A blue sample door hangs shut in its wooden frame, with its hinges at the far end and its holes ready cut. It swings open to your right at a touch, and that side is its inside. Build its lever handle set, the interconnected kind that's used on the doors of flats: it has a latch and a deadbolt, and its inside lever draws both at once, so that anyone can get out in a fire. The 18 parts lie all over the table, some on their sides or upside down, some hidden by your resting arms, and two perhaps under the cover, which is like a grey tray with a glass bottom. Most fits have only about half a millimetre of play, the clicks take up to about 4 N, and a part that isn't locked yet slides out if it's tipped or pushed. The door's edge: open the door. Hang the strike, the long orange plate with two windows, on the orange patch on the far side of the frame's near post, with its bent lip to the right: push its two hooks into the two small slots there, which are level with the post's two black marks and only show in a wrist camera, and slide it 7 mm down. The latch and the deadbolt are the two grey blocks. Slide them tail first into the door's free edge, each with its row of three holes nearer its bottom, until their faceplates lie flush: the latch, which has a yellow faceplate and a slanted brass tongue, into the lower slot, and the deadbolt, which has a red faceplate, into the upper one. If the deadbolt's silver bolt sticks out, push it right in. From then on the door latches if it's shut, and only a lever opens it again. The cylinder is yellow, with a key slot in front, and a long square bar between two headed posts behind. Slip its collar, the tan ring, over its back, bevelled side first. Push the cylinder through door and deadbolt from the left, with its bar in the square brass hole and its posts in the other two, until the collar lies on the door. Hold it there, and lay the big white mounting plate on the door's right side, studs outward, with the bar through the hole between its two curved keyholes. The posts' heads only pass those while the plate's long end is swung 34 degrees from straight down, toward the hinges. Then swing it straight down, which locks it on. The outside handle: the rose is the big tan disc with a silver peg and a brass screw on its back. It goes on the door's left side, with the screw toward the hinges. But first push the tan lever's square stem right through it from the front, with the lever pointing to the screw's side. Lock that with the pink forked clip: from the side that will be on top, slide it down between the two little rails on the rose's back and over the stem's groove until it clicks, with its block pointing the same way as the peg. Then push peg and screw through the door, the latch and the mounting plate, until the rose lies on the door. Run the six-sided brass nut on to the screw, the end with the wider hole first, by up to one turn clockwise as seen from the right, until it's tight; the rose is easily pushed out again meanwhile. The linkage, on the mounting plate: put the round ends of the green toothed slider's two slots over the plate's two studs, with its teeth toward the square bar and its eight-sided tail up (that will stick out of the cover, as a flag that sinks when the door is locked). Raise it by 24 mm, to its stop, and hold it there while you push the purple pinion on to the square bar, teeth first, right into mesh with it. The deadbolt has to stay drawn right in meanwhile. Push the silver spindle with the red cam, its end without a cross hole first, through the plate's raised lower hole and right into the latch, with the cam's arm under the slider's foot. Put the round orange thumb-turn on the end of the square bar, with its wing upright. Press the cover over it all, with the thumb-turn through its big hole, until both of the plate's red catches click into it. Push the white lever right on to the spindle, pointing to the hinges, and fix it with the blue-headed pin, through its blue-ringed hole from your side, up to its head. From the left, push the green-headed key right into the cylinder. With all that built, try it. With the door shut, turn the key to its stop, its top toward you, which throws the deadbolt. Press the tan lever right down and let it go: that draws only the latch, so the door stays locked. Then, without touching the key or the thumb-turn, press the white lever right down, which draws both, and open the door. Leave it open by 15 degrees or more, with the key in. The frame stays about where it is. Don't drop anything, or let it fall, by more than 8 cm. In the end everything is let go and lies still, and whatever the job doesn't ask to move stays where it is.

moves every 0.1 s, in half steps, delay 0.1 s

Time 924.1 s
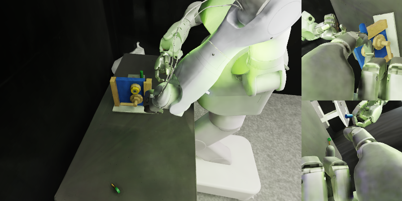C546 R518642431525509404539408501032e571604544 L509636384539571558411545504000e564535357

hold
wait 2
R497500489498498501500
R494500476496496501500
R496500476496496501500
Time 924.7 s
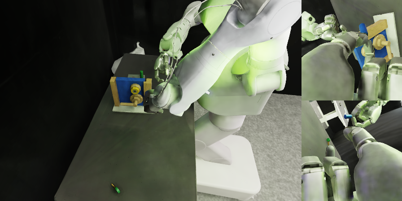C546 R517642429525508404540408502032e569604543 L509636384539571558411545504000e564535357

R496498476498494501500
R495498474496494501500
R495498472496494501500
R495500472496494501500e472494482
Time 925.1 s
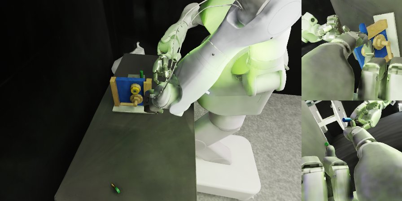C546 R516642424529506404540409506032e565605540 L509636384539571558411545504000e564535357

R495498478496494501500e475492485
R495498478495494503500
R495498474495496503500
R495500472496494501500
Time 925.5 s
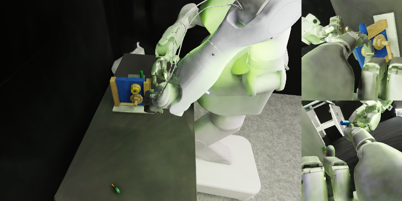C546 R515641418533503406541409511032e559605536 L509636384539571558411545504000e564535357

R495500472496494501500
R495498472496494501500
R495498474496494501500
R495498474496494501500
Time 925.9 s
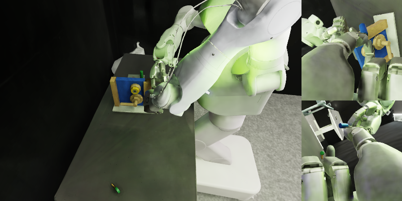C546 R514641413537500407541410516032e554607532 L509636384539571558411545504000e564535357

R495498472495494503500
R495498472495494503500
R496500474496494501500
R498500485
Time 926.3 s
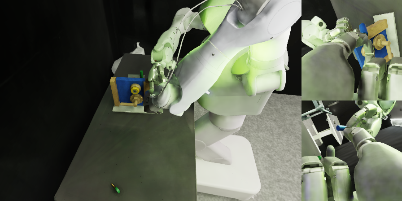C546 R512641407540498409541411521032e550608527 L509636384539571558411545504000e564535357

R497500487
R496500484498496501500
R496500482
R498498483498496501500
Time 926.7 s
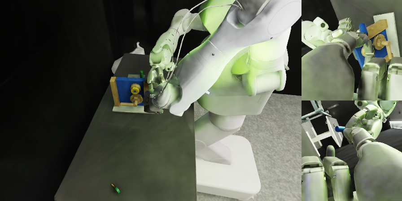C546 R512641404543496410541412523032e548609524 L509636384539571558411545504000e564535357

R498498485
R497500487498498501500
R497500489
R499500489498496501500
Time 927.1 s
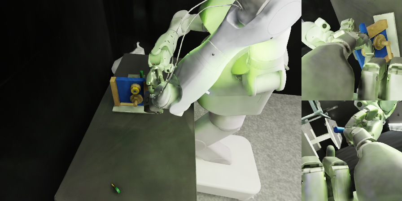C546 R511641401544495410541412525032e546610522 L509636384539571558411545504000e564535357

R498500491
R500500494
R500500494
R498500493498498499500
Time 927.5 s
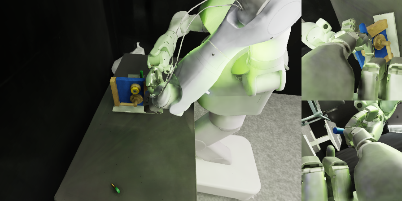C546 R511641399545494411541413527032e545611520 L509636384539571558411545504000e564535357

R498500491
R500500492
R500500494498498501500
R498500493
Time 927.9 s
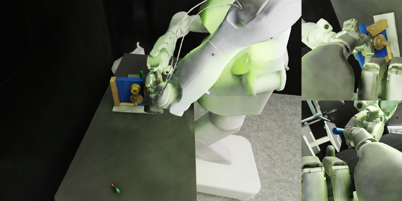C546 R510641398546493412541413528032e544611519 L509636384539571558411545504000e564535357

R498500491
R498500491
R498500493499498502500
R498500493
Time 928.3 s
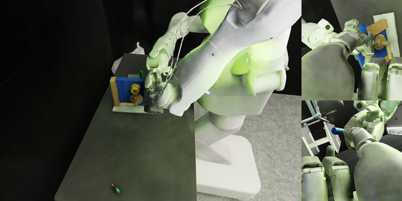C546 R510641396547493412541414529032e544611517 L509636384539571558411545504000e564535357

R499500496
hold
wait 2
R503500495500500500493
R506498491500498500493
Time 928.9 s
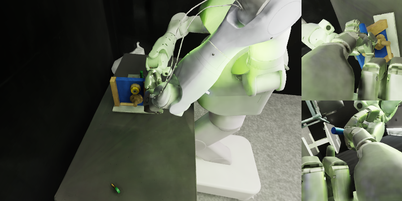C546 R510641395548493412541414529032e543612517 L509636384539571558411545504000e564535357

R507498489
R504500491
R504500493
R504500493
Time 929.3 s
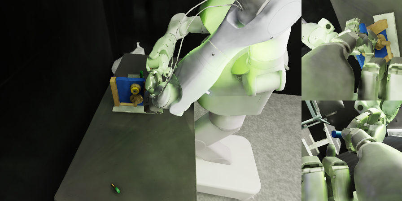C546 R511640393549493413541414530025e543612515 L509636384539571558411545504000e564535357

R504500493
R504498493
R504498493
R503500495
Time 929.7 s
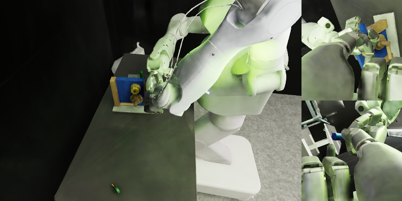C546 R512640392549493413541414530025e542612515 L509636384539571558411545504000e564535357

R503500495
R504500493501498498500
R504500493
R504498493
